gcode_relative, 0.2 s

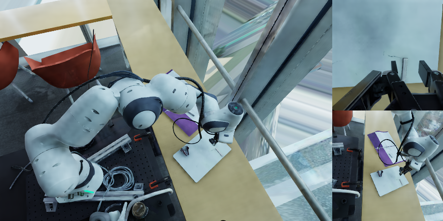R 690 -14 91, -2 -4 -100, 96 28 -3, 37. Camera 290 -291 1107, 17 48 -86, 94 -33 0

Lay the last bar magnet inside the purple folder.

G91 G1 X4.3 Y-22.3 Z-20.9 A0.0 B-0.3 C-1.3 S36.3
